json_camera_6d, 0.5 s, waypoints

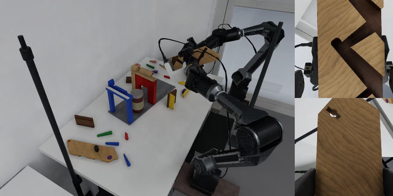R 163 -164 911, -77 55 -32, 44 83 35, 67. L 180 -153 877, 12 -42 90, -45 -83 -33, 88. Camera 775, 0 -78 -63
{"right": {"position": [0.163, -0.164, 0.911], "rotation": [-0.453, -0.126, 0.883, 0.445, 0.826, 0.346], "gripper": 0.067}, "left": {"position": [0.180, -0.153, 0.877], "rotation": [-0.885, 0.363, 0.290, -0.449, -0.830, -0.331], "gripper": 0.088}}

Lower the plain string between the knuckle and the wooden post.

{"right": {"position": [0.163, -0.164, 0.911], "rotation": [-0.460, -0.122, 0.879, 0.449, 0.823, 0.349], "gripper": 0.025}, "left": {"position": [0.179, -0.162, 0.887], "rotation": [-0.895, 0.355, 0.271, -0.436, -0.828, -0.352], "gripper": 0.088}}
